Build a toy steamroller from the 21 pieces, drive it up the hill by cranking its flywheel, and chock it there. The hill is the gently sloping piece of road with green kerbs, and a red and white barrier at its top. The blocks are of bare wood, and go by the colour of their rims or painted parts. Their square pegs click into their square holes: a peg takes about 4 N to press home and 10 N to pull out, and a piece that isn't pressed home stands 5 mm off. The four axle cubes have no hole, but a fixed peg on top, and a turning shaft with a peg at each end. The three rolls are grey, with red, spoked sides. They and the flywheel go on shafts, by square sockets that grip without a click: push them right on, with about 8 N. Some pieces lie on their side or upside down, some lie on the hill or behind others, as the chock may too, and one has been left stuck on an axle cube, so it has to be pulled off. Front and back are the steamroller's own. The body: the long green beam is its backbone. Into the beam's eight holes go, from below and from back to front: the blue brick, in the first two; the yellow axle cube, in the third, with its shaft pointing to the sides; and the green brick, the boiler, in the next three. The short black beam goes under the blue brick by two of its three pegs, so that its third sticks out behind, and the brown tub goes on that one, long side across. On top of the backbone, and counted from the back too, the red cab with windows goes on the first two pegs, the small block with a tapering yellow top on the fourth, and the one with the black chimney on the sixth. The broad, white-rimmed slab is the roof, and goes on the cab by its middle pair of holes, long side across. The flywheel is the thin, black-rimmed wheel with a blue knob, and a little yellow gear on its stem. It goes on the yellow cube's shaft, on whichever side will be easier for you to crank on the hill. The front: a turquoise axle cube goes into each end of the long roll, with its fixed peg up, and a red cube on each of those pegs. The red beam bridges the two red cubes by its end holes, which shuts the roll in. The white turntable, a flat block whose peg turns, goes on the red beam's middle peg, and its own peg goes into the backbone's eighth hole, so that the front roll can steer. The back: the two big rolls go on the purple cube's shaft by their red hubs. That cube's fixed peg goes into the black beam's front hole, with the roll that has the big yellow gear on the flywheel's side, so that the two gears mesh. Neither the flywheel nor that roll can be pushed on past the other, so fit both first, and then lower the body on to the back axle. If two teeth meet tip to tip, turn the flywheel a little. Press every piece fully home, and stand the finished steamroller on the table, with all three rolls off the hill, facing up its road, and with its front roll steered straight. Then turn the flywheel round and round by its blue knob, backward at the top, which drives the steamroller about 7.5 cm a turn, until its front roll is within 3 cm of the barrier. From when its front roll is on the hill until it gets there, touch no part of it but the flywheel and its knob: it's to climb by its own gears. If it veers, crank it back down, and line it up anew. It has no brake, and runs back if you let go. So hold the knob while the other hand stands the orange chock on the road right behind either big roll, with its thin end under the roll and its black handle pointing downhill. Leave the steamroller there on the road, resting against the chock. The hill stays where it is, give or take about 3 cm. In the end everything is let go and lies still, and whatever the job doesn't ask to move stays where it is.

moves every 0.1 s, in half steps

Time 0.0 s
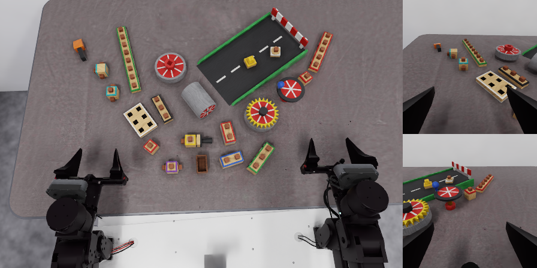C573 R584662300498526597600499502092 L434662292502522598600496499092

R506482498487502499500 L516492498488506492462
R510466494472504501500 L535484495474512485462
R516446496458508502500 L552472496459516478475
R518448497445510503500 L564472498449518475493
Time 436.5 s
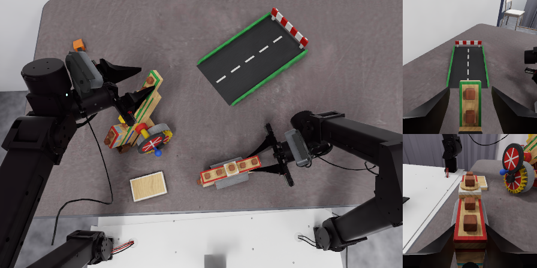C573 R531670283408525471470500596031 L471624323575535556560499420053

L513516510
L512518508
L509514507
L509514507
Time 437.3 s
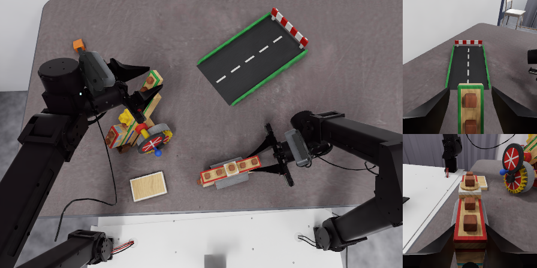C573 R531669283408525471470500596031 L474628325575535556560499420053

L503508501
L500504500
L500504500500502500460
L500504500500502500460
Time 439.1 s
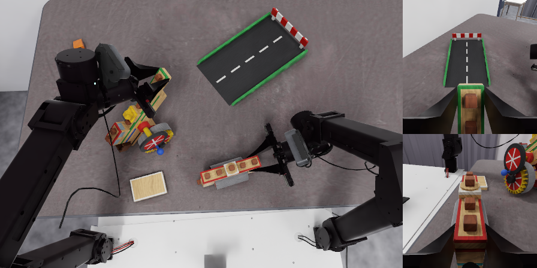C573 R531669283408525471470500596031 L480631329573544552558500419031

L534530531481496527490
L535536533478494531490
L534542536478494531490
L531546533477492533490
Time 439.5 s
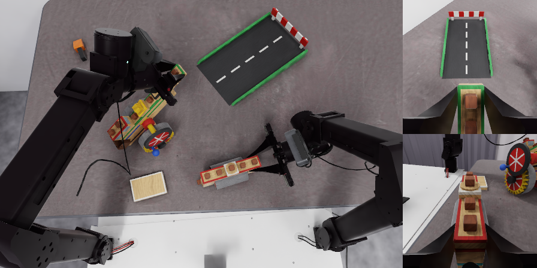C573 R531669283408525471470500596031 L488637335563563545559499419031

L527544530480494530490
L514532518485494521490
L509528516488494518490
L510528515488494518490
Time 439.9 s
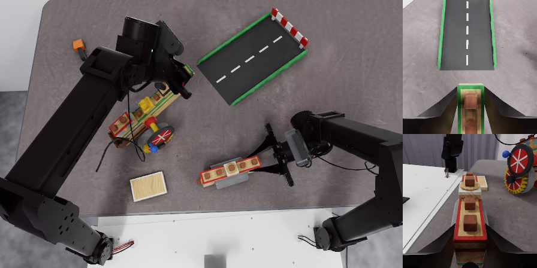C573 R531669283408525471470500596031 L492644338553575539560499420031

L510526515490496517490
L506516510494496511490
L504514509495496509490
L505512511495496509490
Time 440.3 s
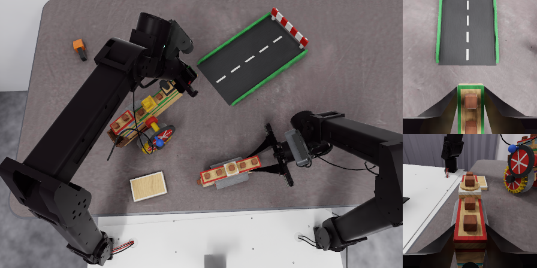C573 R531669283408525471470500596031 L494647340547581535560500420031

L506512510495496509490
L505510511497496508490
L504508509498496505490
L502506510498496505490
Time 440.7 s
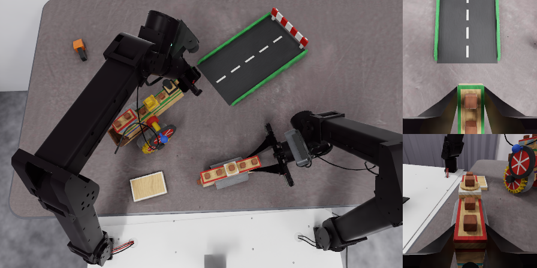C573 R531669283408525471470500596031 L495650341544584532560500420031

L504508509499496507490
L501504508500496504490
L499500507
L499498507
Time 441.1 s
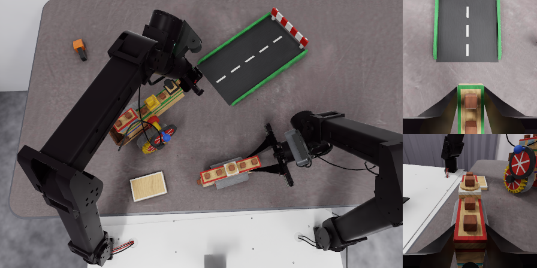C573 R531669283408525471470500596031 L495651341542585531560500420031

L499498507
L499498507
L499498507
L500498504
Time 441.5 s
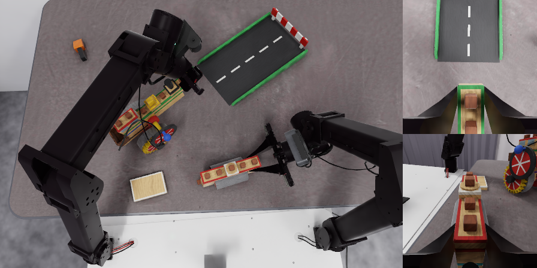C573 R531669283408525471470500596031 L495651341541585532561500421031

L502498504
L501498502
hold
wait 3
R496476500500500496490
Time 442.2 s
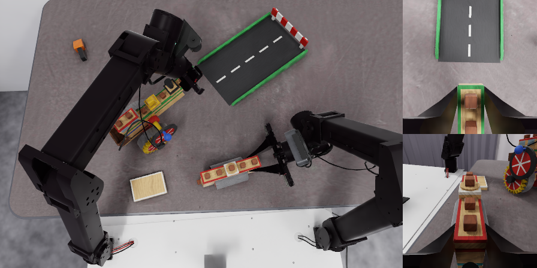C573 R531669283408526471470500596031 L495651342541585532561500421031

R492454497501500493490
R477446496502502488490
R467452494502504484490
R459450499504508483490
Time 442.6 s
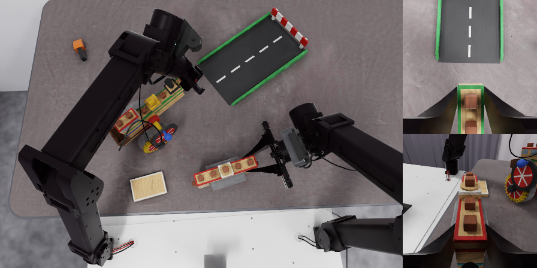C573 R526660281410533472470499595031 L495651342541585533561501421031

R456440503504514488490
R467426505503522497490
R479414506503528503490
R506416509504534509490
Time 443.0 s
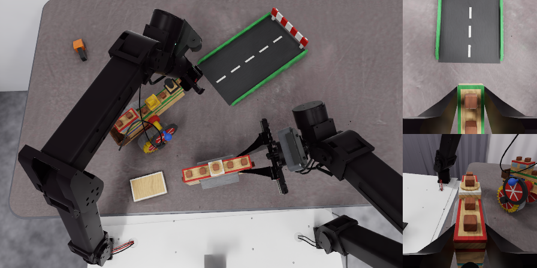C573 R521646279408535483482499598031 L495651342541585533561501421031

R528422510505538511490
R552442511506540510490
R565458510510542509490
R574480507510542504490
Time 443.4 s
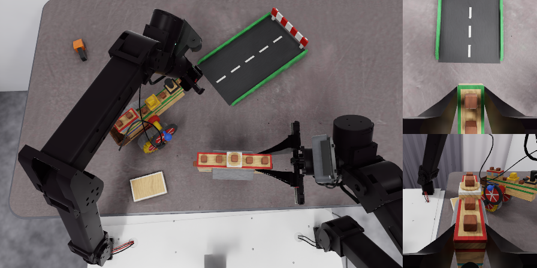C573 R531638279405530508507497600031 L495651342541585533561501421031

R576492501510540503490
R573508499512538502490
R568516492513536501490
R563522500516538496490
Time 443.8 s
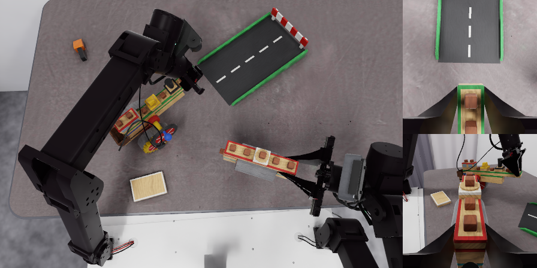C573 R546641278411529534534495594031 L495651342541585533561501421031

R559526506514538492490
R554528528512536487490
R552530544508532482490
R549526568507528475490
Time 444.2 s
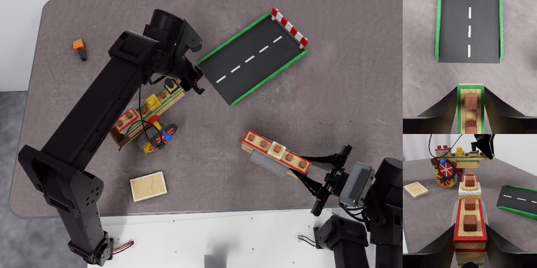C573 R555648282422535552552492585031 L495651342541585533561501421031

R548520586508526473490
R535508602509522475490
R524500611510518477490
R510490619513516480490
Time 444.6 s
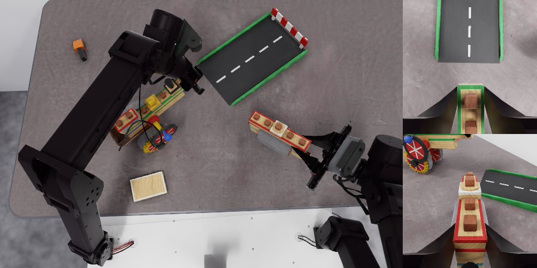C573 R559654298432547557558488580031 L495651342541585532561501421031

R498486622517516484490
R480484620521516489490
R470482618523516493490
R458478614524518497490
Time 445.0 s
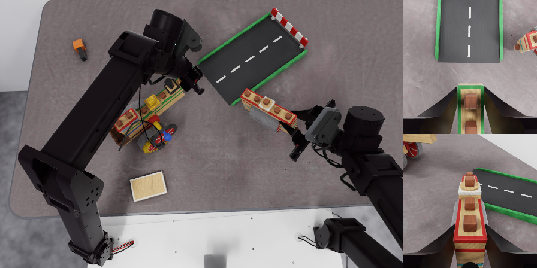C573 R552658316438550560561482577031 L495651342541585532561501421031

R452478610526518500490
R442478601526518505490
R435476595527518508490
R430476587527520513490
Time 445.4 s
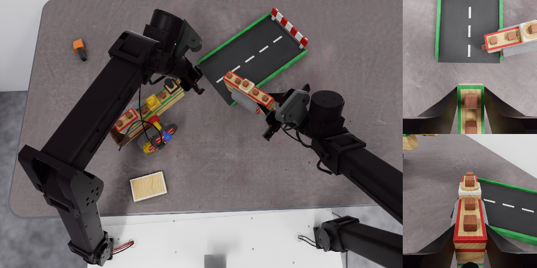C573 R539661330440547565565479573031 L495651342541585532561501421031

R426474579528520515490
R420478565527520519490
R417478557528520521490
R417478540525520524490
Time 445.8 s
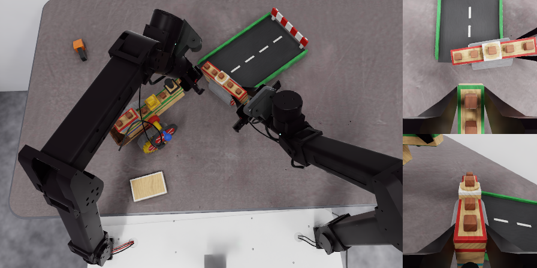C573 R522666336441539571570480569031 L495651342541585532561501421031

R417476529524520527490
R426476509522518523490
R435476494518516518490
R455476490514514514490
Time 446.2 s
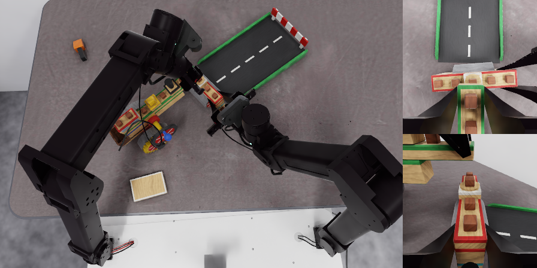C573 R506669333440530574573482566031 L495651342541585532561501421031

R471476492513514510490
R491474506512514508490
R507472517510514509490
R513472521510514509490
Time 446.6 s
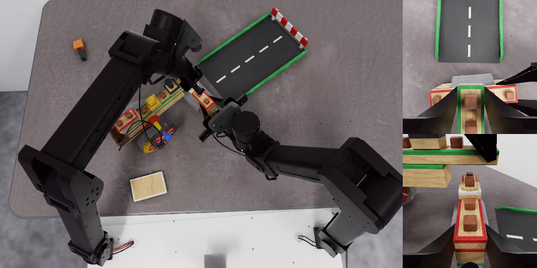C573 R502669331440529574573482566031 L495651342541585532561501421031

R513472521510512509490
R510472520509512507490
R510472520509512507490
R507474517509510507490
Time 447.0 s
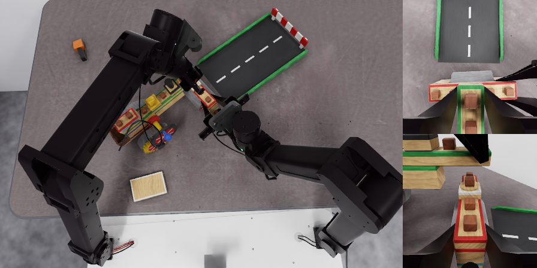C573 R503668332442527577576482563031 L495651342541585532561501421031

R504478509509506507490
R500486506506502504490
R501496502
hold
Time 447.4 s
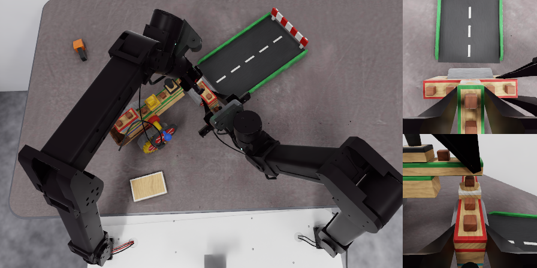C573 R503666333443523579577482561031 L495651342541585532561501421031

hold
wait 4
R498494501
R496488502503500501490
R498488501
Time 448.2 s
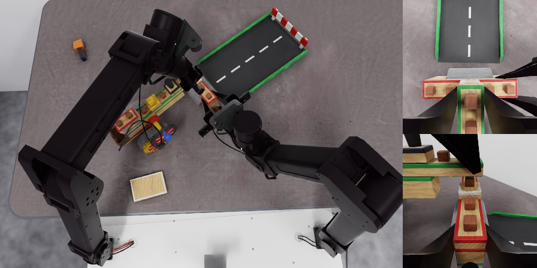C573 R503665333443523579577481561031 L495651342541585532561501421031

R498488501
R497486499
R497486499
R499486498
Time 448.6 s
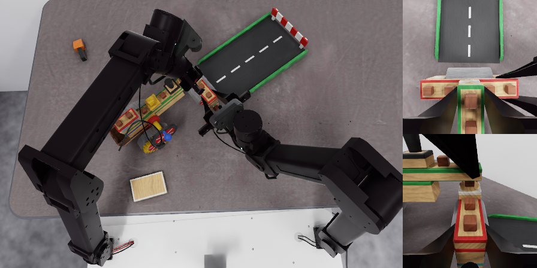C573 R503664333443522579577481561031 L495651342541585532561501421031

R499488498
R499490498
R500492500
R500492500
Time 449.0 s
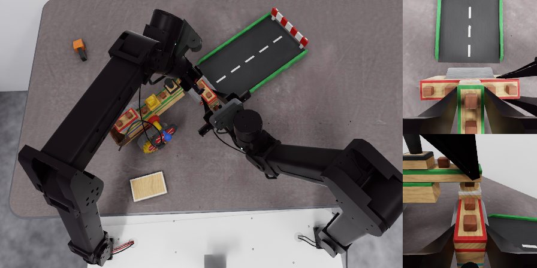C573 R503663333443523579577481561031 L495651342541585533561501421031

R500492500
R500492500
R498494501
hold
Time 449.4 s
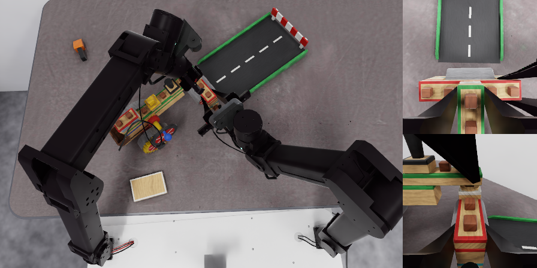C573 R503662333443522579577481561031 L495651342541585533561501421031

hold
hold
R501504502497500503490 L503504501499500503490
R501506502 L504506505497500503490
R503512503494500507490 L507514506494500507490
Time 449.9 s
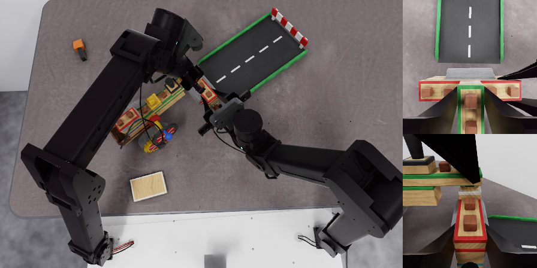C573 R503663333444523580578482560031 L496651342540586532561500421031

R503516503491500510490 L507520506491500510490
R503520503490498513490 L507524506489500511490
R501520502492498512490 L503524503491500510490
R498516501493498509490 L503520501493500509490
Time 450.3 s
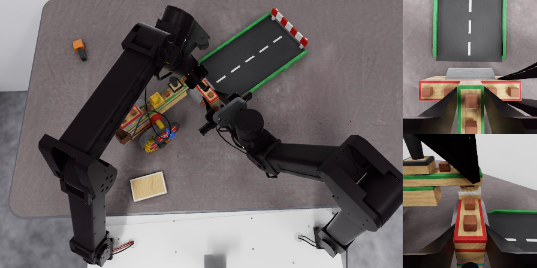C573 R504666334443523579579490561031 L497654344536589528561500421031

R500516500493498509490 L503518501492500507490
R501516502493498509490 L503518501492500507490
R500514500495498509490 L503516501492500507490
R500514500496498506490 L500514500494500507490
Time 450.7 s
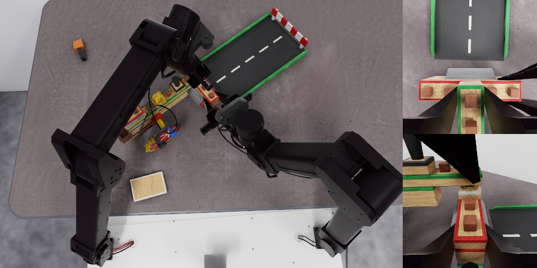C573 R505668335442524578579495561031 L498657345532591525562500421031

R499514498496498506490 L499514498493500505490
R497510499 L498510496
R499508498 L498508496
R499504498 L498506496
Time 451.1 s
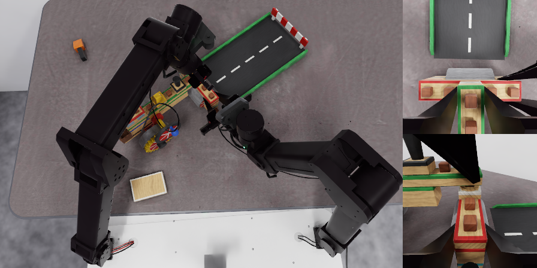C573 R504669335441523578579497561031 L498657345531592524562500421031

R499504498 L498504496
R499504498 L498504496
R499504498 L498504496
R499504498 L498504496
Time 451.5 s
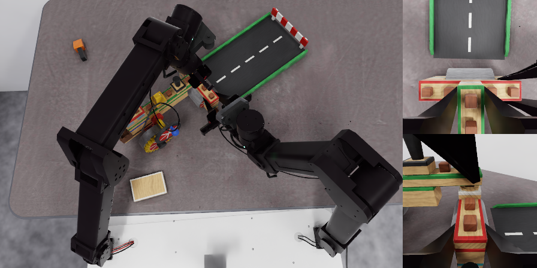C573 R504669335441523577579498561031 L498658345531592523562500421031

L498504496
L498502496
hold
hold
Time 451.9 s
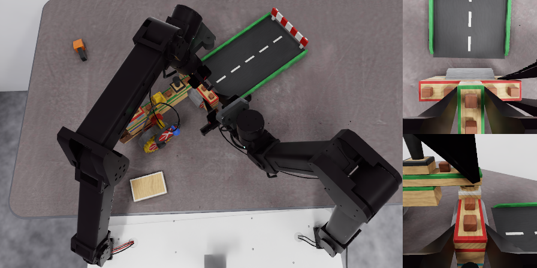C573 R504669334441523577579498561031 L498658345530593523561499421031

hold
hold
hold
hold
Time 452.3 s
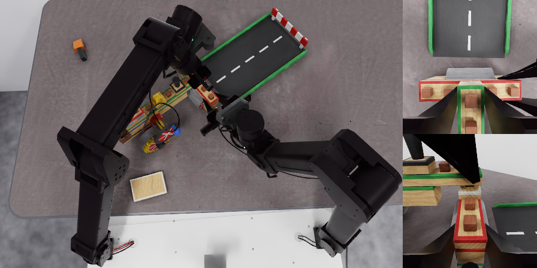C573 R504670334440523577579498562031 L498658344530593523561499421031

hold
L503510501495500504490
R501500502499500503490 L503518501491500510490
L497528497489498511490
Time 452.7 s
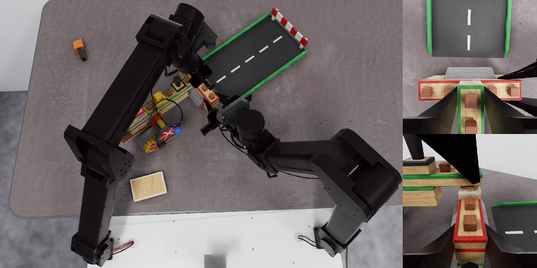C573 R505670335441524577579499561031 L499659345528594520561499421031

R498500501498500505490 L491538493491498510490
L487540490491498510490
L489540489489500509490
L491536489489500509490
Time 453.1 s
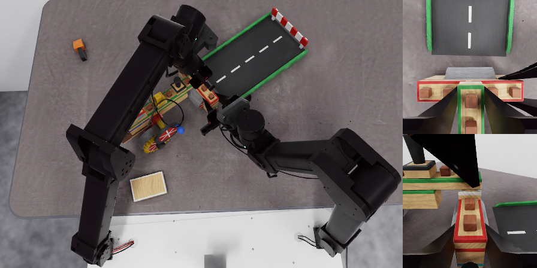C573 R504670334440523576579501562031 L498660345527594520562499421031

L491536489490500508490
L493528492491500506490
L494520496495500504490
L497516497
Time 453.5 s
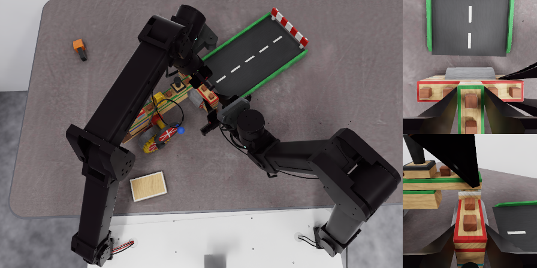C573 R504670334440523576579501562031 L498660345527594520562499421031

L499512498497500503490
L500508500498500501490
L499504503500500500490
L502500504502500499490
L503498503
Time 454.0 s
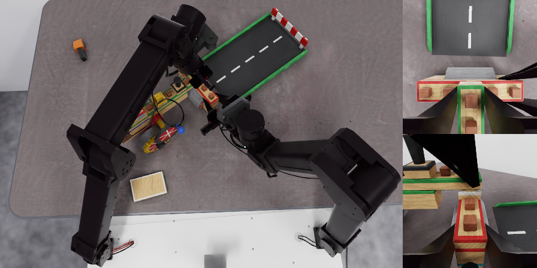C573 R504670335440523576579501562031 L498660345527594520562499421031

L503498503
hold
hold
hold
R500500500500500500520
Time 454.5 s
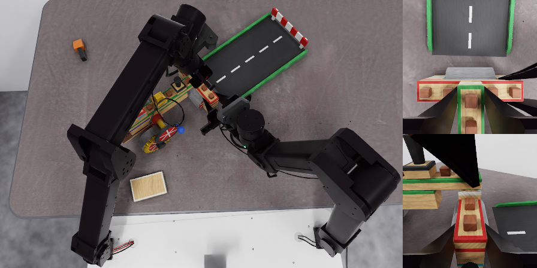C573 R504670335440523577579501562032 L498660345527594520562499421031

R500500500499500498520
R500502500499498498517
R505516496496498495500
R505516496496500495500
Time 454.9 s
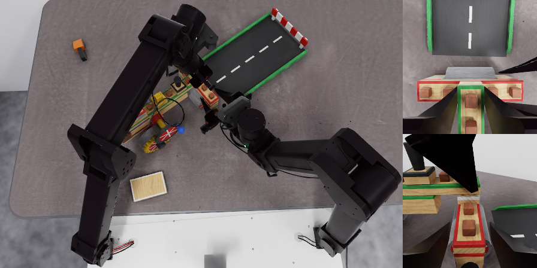C573 R504668335440521577579501561050 L498660345527594520562499421031

R501510497
R499506498
R499504498
hold
